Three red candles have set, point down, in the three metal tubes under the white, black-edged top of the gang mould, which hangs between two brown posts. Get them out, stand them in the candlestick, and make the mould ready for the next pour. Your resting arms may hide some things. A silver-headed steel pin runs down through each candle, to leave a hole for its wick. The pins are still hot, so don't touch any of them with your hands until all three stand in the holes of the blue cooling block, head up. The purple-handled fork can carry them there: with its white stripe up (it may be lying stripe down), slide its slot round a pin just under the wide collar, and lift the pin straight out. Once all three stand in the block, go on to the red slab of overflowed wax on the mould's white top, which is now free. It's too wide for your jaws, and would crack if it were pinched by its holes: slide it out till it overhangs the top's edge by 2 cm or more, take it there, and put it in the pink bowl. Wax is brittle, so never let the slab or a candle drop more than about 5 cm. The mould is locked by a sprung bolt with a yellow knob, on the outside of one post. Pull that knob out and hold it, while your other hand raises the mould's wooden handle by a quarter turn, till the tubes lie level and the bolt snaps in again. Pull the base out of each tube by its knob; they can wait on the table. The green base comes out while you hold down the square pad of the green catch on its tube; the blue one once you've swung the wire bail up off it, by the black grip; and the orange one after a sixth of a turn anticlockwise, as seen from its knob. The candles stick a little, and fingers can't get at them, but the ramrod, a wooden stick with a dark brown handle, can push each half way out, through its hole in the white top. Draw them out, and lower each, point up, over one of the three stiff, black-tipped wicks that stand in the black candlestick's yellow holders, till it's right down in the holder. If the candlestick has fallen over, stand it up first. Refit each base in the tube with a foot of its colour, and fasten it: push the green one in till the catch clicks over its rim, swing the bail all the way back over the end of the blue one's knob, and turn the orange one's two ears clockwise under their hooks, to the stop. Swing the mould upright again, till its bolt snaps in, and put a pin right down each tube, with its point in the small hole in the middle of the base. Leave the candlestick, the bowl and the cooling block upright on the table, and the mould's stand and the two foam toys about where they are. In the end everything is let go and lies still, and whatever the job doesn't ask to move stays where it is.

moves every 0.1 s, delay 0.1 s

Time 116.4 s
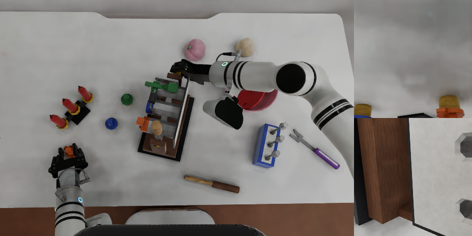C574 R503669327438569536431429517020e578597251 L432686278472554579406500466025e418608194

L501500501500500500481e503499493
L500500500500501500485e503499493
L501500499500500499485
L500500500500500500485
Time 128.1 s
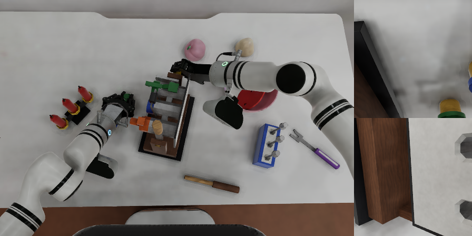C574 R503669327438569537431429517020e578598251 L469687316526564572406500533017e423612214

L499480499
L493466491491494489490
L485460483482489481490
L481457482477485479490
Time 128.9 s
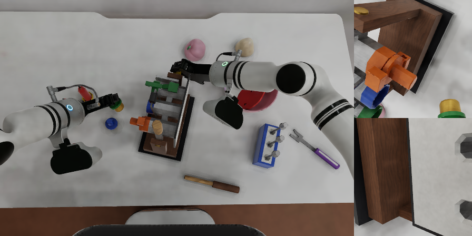C574 R503669327438569537431429517020e578598251 L464664306538581546414549484017e402598225

L503486506469478478490
L511492511469478477490
L515497514469477477490
L520501516470478479490
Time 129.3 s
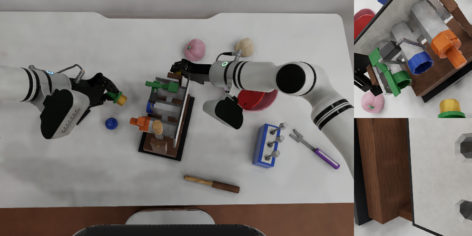C574 R503669327438569537431429517020e578598251 L466659308554581523445554437017e404592240

L522504517472480480490
L519504515479485485490
L515504511486490490490
L509501505493495495490
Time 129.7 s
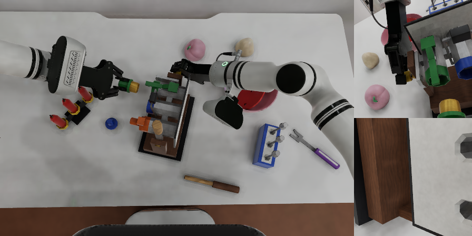C574 R503669327438569537431429517020e578598251 L473661314568572512476537410017e414590252

L504500501497498499490
hold
hold
hold
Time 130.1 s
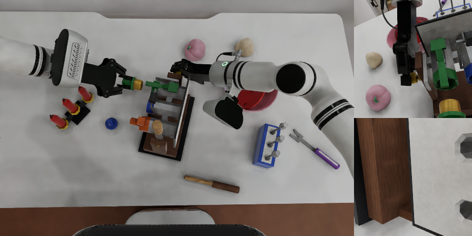C574 R503669327438569537431429517020e578598251 L474661315569571511480534408017e417589255

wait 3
L506500499500501498490
L511500498500501496490
L515500497499500497490
L515500496
L514500497
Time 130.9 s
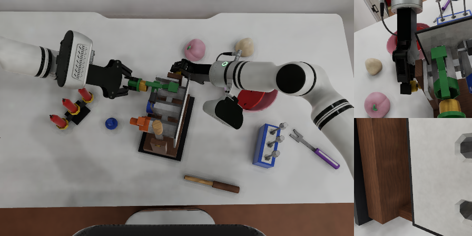C574 R503669327438569537431429517020e578598251 L479661314572569510481534408017e418589255

L511501497
L511500498
L511500497
L511500497
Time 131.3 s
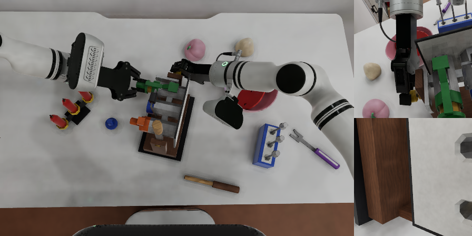C574 R503669327438569537431429517020e578598251 L483661313571569510480534408017e419591254

L511500498
L506500499
L504500499
L504500499
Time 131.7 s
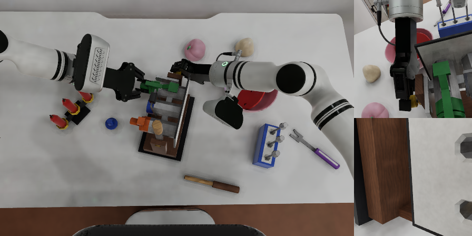C574 R503669327438569537431429517020e578598251 L485661312571569510480534408017e419592253

L504500499
L504500499
L504500499
L504500499
L504500499
L504500499500501499514
L504500499500501499508
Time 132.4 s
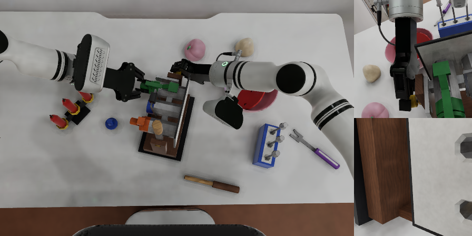C574 R503669327438569537431429517020e578598251 L485661312571569510480534408017e419592253

L503500499500500499505
hold
L491496500
L481492501
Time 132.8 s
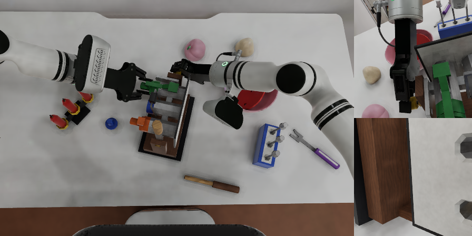C574 R503669327438569537431429517020e578598251 L486661312572569510480535408024e419592253

L465488500510504504500
L455485498521509509500
L450487492528515516500
L450490490532518521500
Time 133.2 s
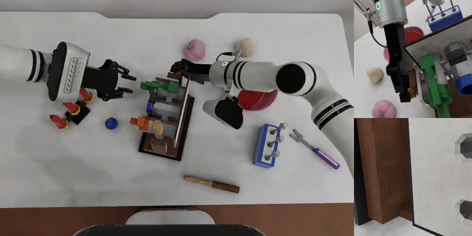C574 R503669327438569537431429517020e578598251 L474655311568571516467550419024e409592246

L456495487533521524500
L461500485532522525500
L471508483531523526500
L478514482531522527500
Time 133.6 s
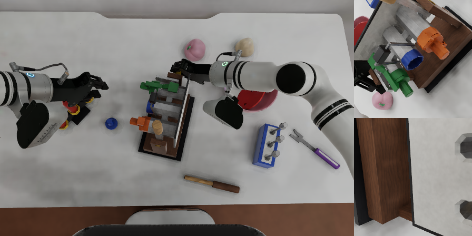C574 R503669327438569537431429517020e578598251 L458654306550580534429560464024e398592230

L489522479529522527505
L496527478528522527505
L505532478525520526500
L511534478522517524500
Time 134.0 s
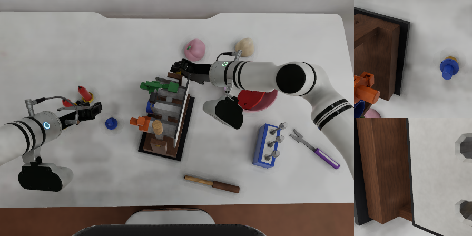C574 R503669327438569537431429517020e578598251 L453662300533578552406534509027e397596213

L514528483515513517500e529517462
L511523487509508512500e524511474
L503512494505504507500
L501505496
